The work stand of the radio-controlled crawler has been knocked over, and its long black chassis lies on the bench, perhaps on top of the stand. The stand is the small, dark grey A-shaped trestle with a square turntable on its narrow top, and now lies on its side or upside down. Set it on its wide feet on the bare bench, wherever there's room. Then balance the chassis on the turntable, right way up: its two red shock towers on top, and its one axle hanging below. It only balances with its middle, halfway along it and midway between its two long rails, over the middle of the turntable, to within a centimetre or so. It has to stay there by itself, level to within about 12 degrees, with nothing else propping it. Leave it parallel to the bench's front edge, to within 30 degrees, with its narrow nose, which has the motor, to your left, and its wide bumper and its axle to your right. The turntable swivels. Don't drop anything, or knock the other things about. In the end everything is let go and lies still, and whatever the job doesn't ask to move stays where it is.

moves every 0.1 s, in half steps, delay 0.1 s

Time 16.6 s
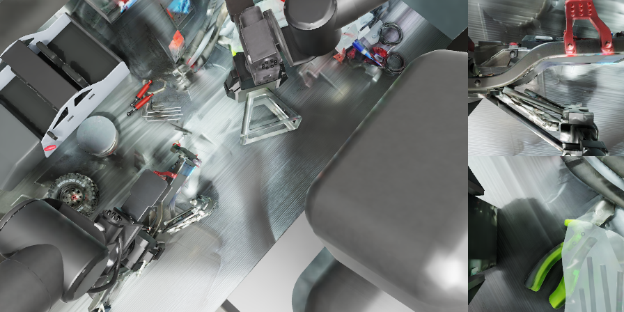C579 R505715329501600496595500531082e581627355 L455710250519598502582485444036e426587206

hold
R500490497504496502490 L498496501
R499478496507494505490 L498492501
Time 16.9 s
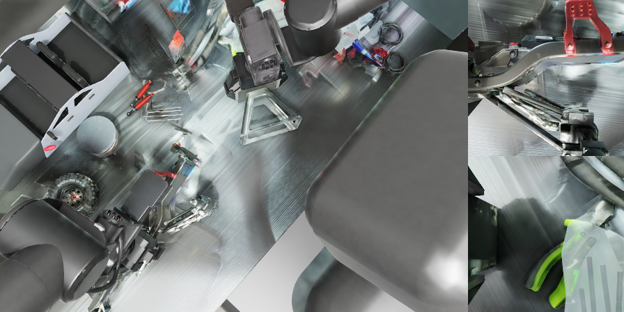C579 R505714329501600497595500532082e581627355 L455710250518598502582486444036e426587206

R498470494507494505490 L498486501503500503490
R495468497508494503490 L500484506
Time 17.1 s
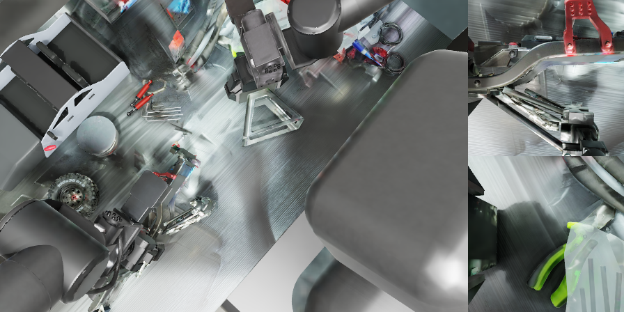C579 R506712328500600499594500534082e581627355 L455710249518598502582486444036e426586205

R495466497510492505490e494480511 L501482507504500502490
R495466497510492505490e495478512 L500482506
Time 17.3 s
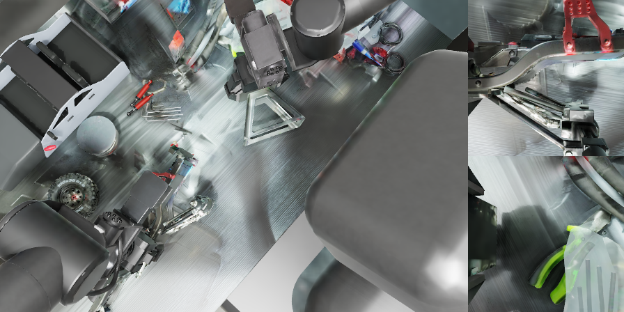C579 R505710327499600502593500536082e581626356 L455708249517599502582487444035e426585204

R494474500507494505490 L501486504
R495478494509492508490 L500486506511500509490
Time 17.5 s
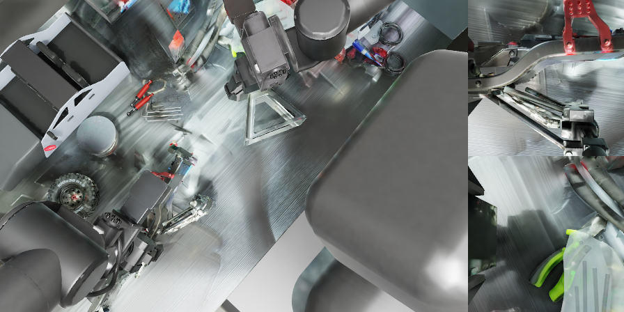C579 R505707327497600505592501539082e581624357 L455707249516599503582488444035e426585203

R495478488518488511490 L497484505517500514490
R497480484518486511490 L500484506516502512490
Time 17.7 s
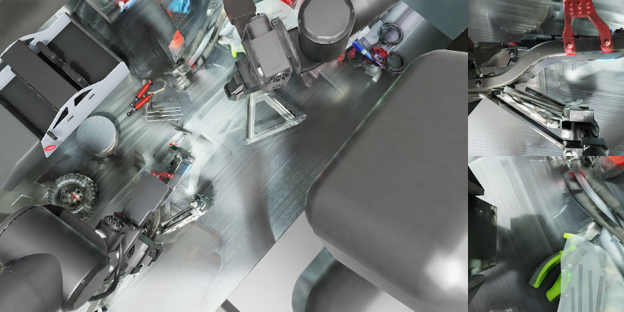C579 R504705326494599510591502541082e581624357 L454706249512599507583494444035e427584201

R499482477516484512490 L497484505517502517490
R499482474519484516490e494500500 L495484507520502520490
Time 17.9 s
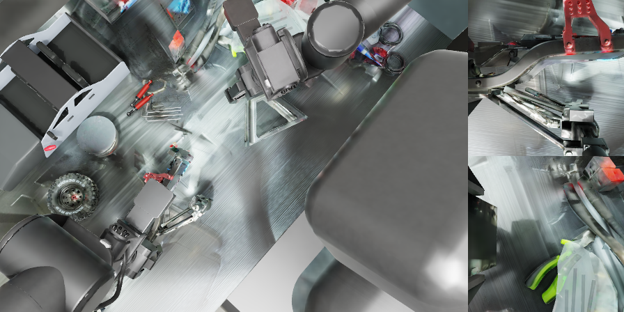C579 R504703325488598517589503546082e581624357 L453705249507599512583501444035e427584198

R500488479514488509490e491498502 L500488506515500514490
R499488480515486511490 L500488506516500512490
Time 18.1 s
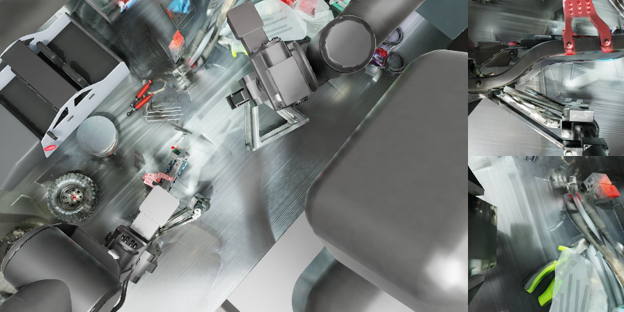C579 R504701323483596522586504551082e581625357 L453704249500598518582510444035e427585195

R493482482522484516490 L497488508520500517490
R499490477514488509490 L500490506515500514490
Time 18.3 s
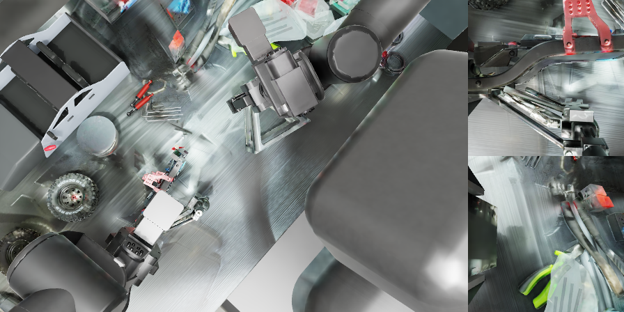C579 R503700322477593528583504555082e581625357 L452703250495597523581517445035e428586193

R500490476512488511490 L501492504515502514490
R497484479520484517490 L498492507520502517490
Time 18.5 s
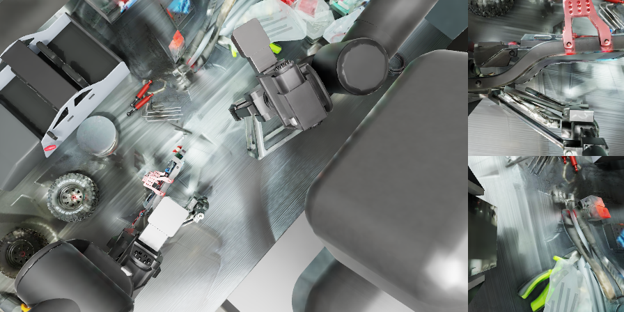C579 R503699320472591531581504559082e580627356 L452703250490596527580524446035e428587190

R502490477515488511490 L501494504516500512490
R502492477514488509490 L501494504515500514490
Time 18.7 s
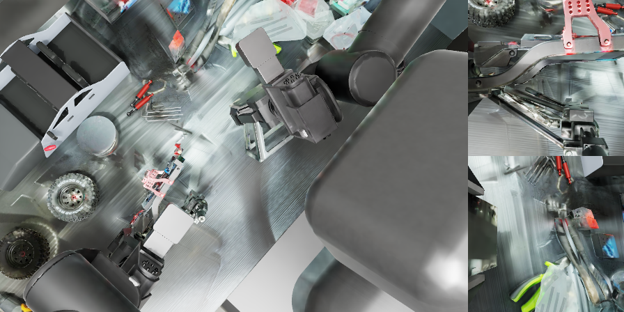C579 R503697318466587536577504564082e580628355 L451703250484593533579532447035e428588188

R494484478522486516490e489516491 L497492508520502520490
R499492480515490511490 L501494507515502514490
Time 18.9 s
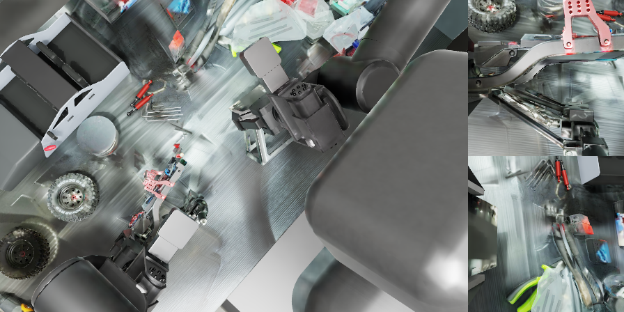C579 R503696316460582540574503567082e580629354 L450702250479590538576540449035e429590187

R499496477515490511490 L504498502516500512490
R496490480524488519490 L497494508523500520490e507530481
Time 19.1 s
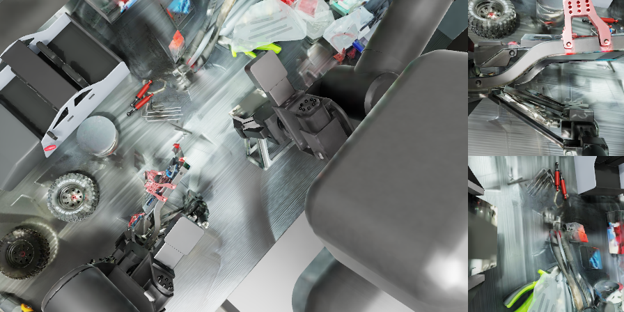C579 R502695314455578543571503570082e580632353 L450702250474587542574546451035e429592186

R499494472524490522490 L497498505524500522490
R506500476523494520490 L500500506524502522490
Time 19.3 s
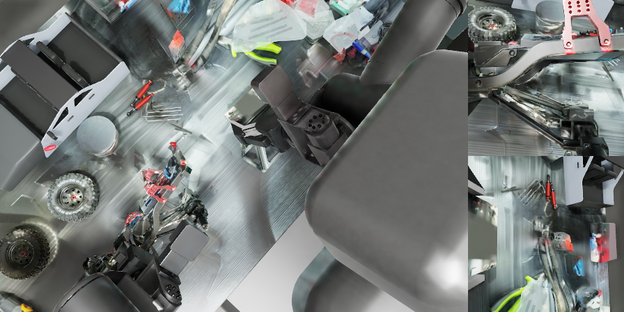C579 R501693311446569548567501574082e584637349 L449702250468581548570555455035e429595184

R503502476522496523490 L495502507525502523490
R501502473524496524490 L495504504522500523490
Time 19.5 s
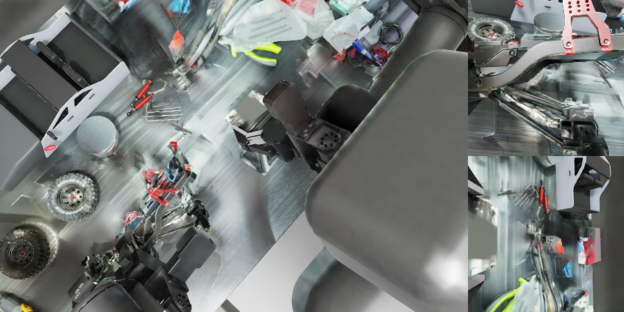C579 R501692309440560552566500575082e588641344 L448703250461574555565564459035e430599184

R502508475524498524490 L497506505522500523490
R500508479522500526490e530542440 L496504511525502523490
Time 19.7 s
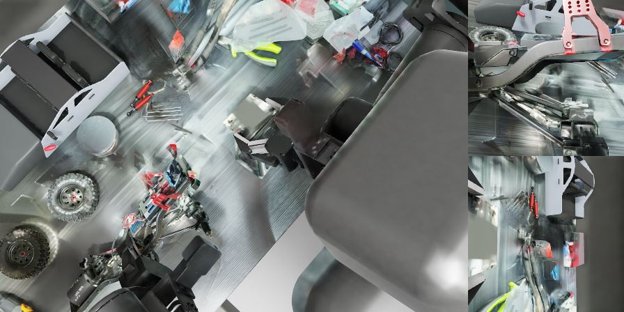C579 R501692306433549556564500576082e590645339 L448704250455567560559572464035e430603184

R501508486513502515490e530528453 L499502508516502512490
R504508489512502514490 L498502507513500512490
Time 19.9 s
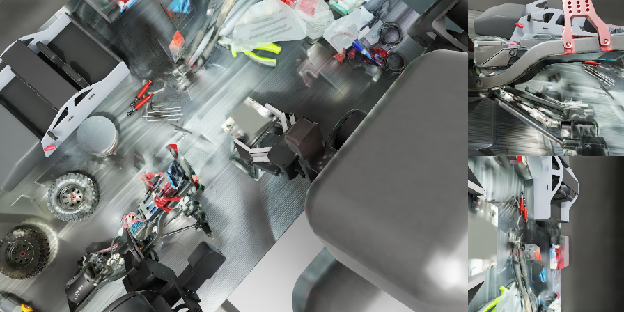C579 R501693304430539559564500577082e593649334 L448705250452560564554578469035e431607185

R497500487517500520490 L494498511520500517490
R498506486514500517490e522524452 L496498511519500516490
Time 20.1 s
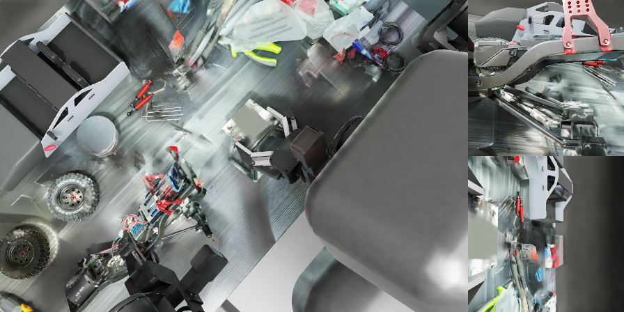C579 R501693303428532561565500576082e594651330 L447706250449555566551582472035e431610186

R499506487513500515490e529522445 L498502507516500515490e515536487
R503506492513504515490 L495498512516502515490e518536481
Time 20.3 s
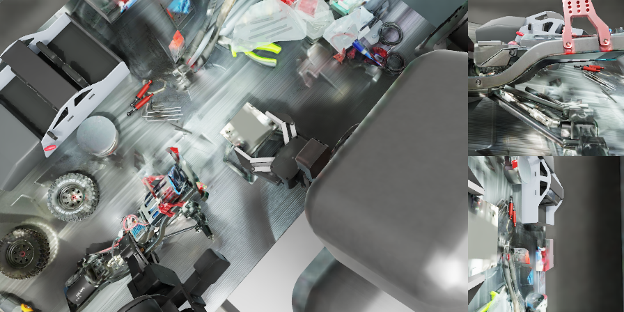C579 R501693301425524562564500577082e596653326 L447707250446549569547585476035e432614186

R499504490513502515490 L494498508517500514490
R498502491510500512490e513514460 L492496507515500511490
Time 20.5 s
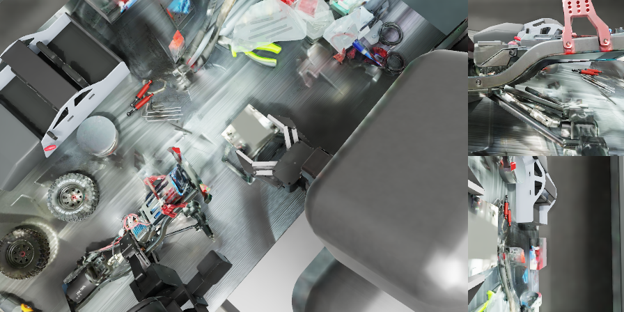C579 R501693300425517564565500576082e597655322 L447707250444543571542588479035e434617185

R499506496507500508490e523510459 L497496508511500509490
R503510500504504505490 L496490511509500508490e514518480
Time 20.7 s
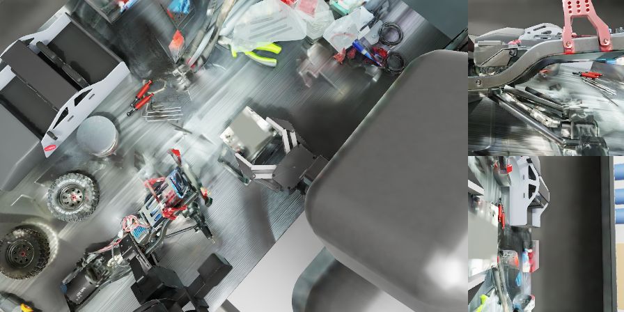C579 R501693299424511564564500577082e598656319 L446708249443540572540590482035e435619184

R498508501504502505490 L498490513509500508490e516516473
R497506500505500506490e514508467 L495490507509498508490
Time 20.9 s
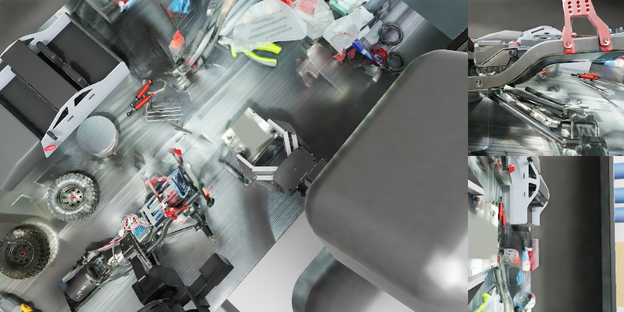C579 R501695299424510564565500576082e599657315 L446709250443537573538591483035e436621183

R497506500505500506490e520508459 L497492508510500505490
R503512500504504505490 L495490510511502506490
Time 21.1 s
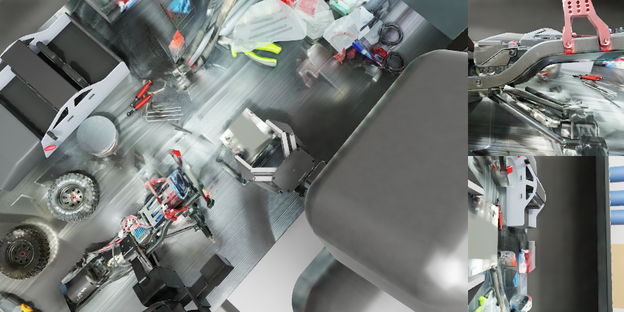C579 R501695299423507564564500577082e600658313 L446709250442536573537592485035e437622182

R500510500504502505490 L494488511509500508490e512512484
R499506498504500505490e507506468 L495490510509500508490e516514478
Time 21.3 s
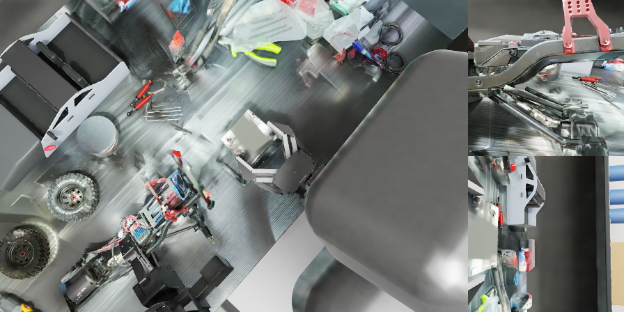C579 R501696298424505565565500576082e601658310 L446709250442533574535593486035e438623181

R499506498505500506490e513506463 L497490508511500506490
R503510500504502505490 L497492508508500506490
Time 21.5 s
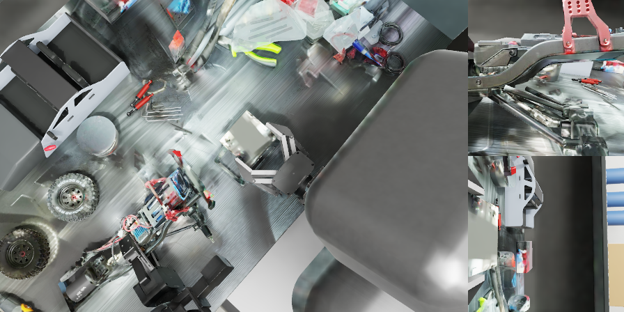C579 R501697298423502564564500577082e602659307 L446709250441531574534593488035e439625179

R500508503504502505490 L495490510508500506490
L495486512508500503490e508506488
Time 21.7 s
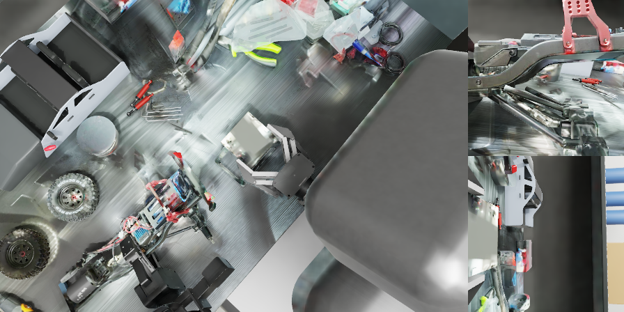C579 R501698298424500565565500576082e602659304 L446710250440530575532594488035e440626179

Re505500485 L497486508505500503490e508504485
Re508500488 L497486508505500503490
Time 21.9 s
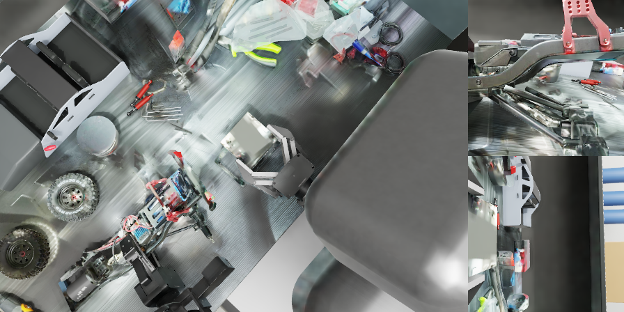C579 R501698298424499565565500576082e601660304 L446710250440529575532594489035e441626178

L499486511507500502490
L498486513507500502490
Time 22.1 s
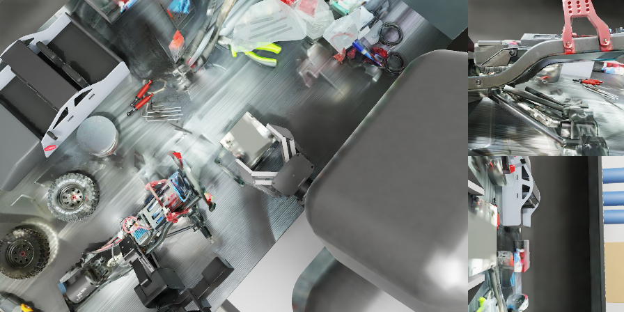C579 R501698298424499565565500576082e602660302 L446710250440529575532594489035e441626178

L496486511505500503490
L497486508505500503490
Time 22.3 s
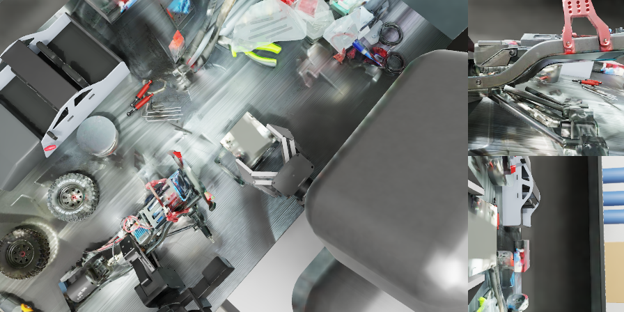C579 R501698298424499565565500576082e602660302 L446710250440529575532594489035e441626178

L497486508505500503490
R500502500 L498494507505500503490
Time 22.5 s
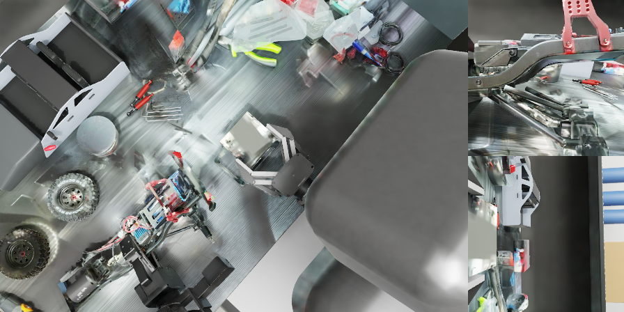C579 R501698298424499565565500576082e602660302 L446710250440529575532594489035e441627178

R500504500 L500502506505500503490
L500504506507500502490
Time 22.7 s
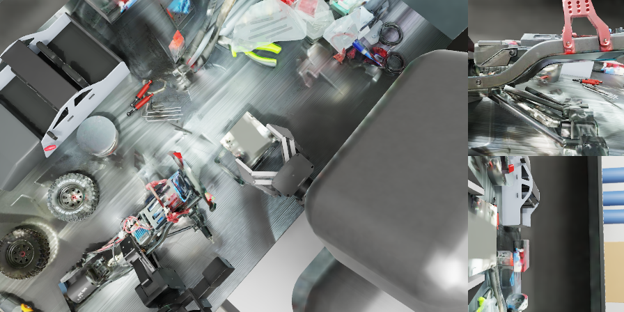C579 R501698298424499565565500576082e602660302 L446711250440528575531594490035e441627178

Re513498481 L497504503e512508487
R500504500500500497525e513498481 L497500503501500502536e510504484
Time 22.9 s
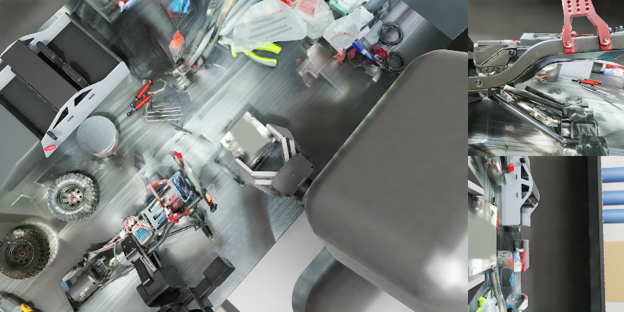C579 R501698298424498565565500576082e602660302 L446712250440527575532594491035e442628178

R506504500499502498525 L497496500501500502536
R503502500499500498523 L498494501501500502531
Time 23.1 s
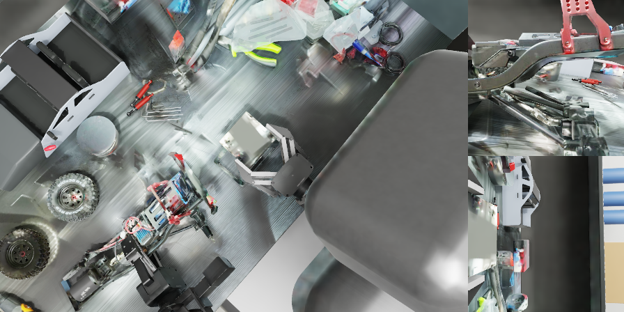C579 R501698298424499565565500576090e603660300 L446712250440527575531595491048e443629177

R500500500500500500509 L500494503501500502512
L500494503
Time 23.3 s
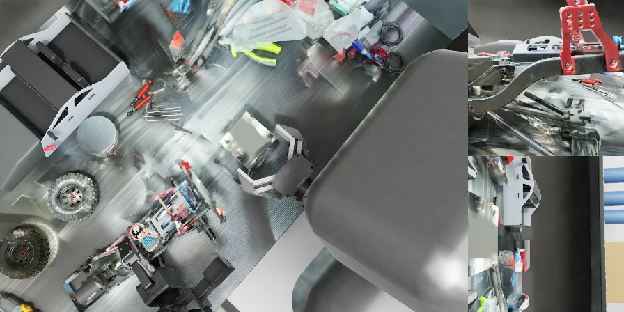C579 R501698298424499565565500576106e603660300 L446712250440527575531595491069e443629177

L501496502
L501496502
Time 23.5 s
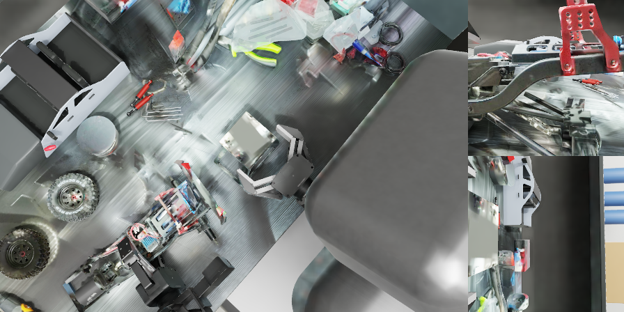C579 R501698298424499565565499576106e603660300 L446712250440527575531595491070e443629177

L501496502
R505500496 L508494493500502497500
R511500491 L515494484499502496500
R515500487 L520496477496502495500
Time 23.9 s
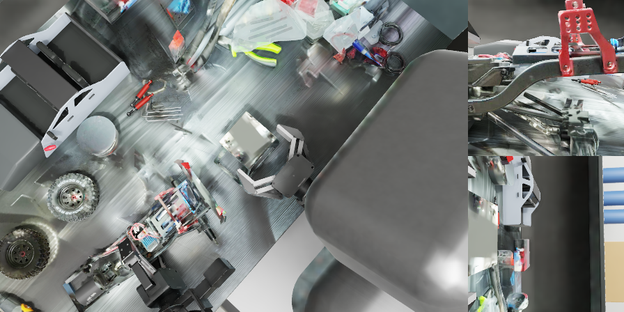C579 R501698298424499565565500576106e604660300 L447712249441528575532594490070e443628176

R517500486e520494477 L521496479496502495500
R515500487e522494473 L520494477496502495500e511490470
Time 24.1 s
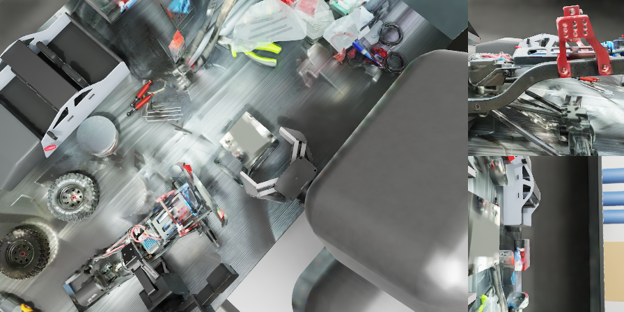C579 R503698296424498565565499576106e605659298 L449711247441530575533594489070e443627174

R516502488 L520494477496502495500e512490468
R514500488 L520494475495500494500
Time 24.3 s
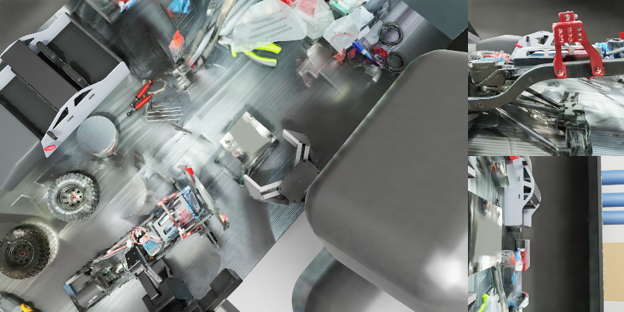C579 R504698295424499565565499576106e607659296 L450711245443532575534593487070e444626172

R511500491 L517496483496500495500
R515500487 L512496487493502492500
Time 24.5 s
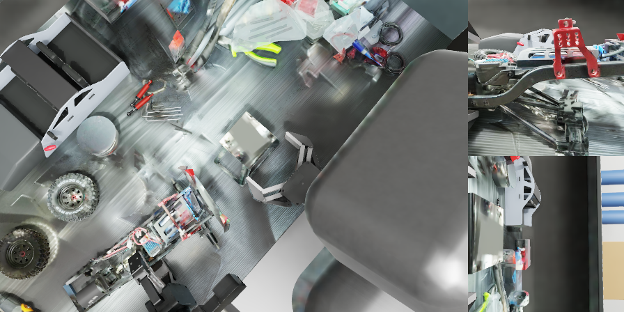C579 R505698294424499565565499576106e607659295 L452710243443534575536592485070e445625170

R521500482e520492475 L509494489491504489500
R526502478e525490471 L506488489488504489500
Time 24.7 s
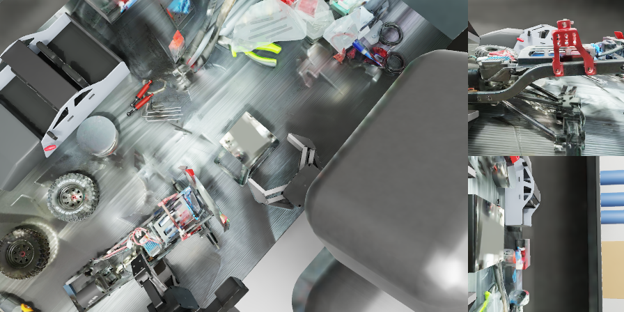C579 R507697293424498565565500576106e608658294 L454711241445538574539590482070e445623168

R527504479 L505486490488504489500
R519502486 L503488495493504492500
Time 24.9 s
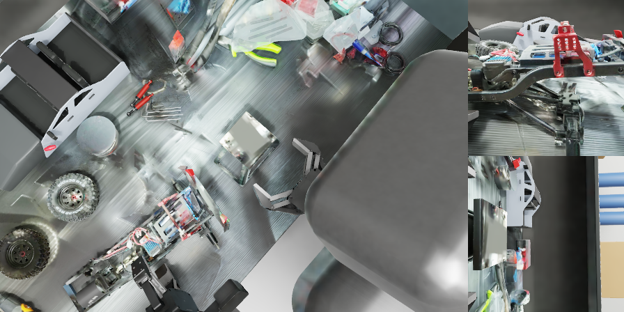C579 R509698291424498565565500576106e610657292 L454710240448544573542588477070e444620166

R517500486 L500490497493504492507
R521500482 L500490500491504489507
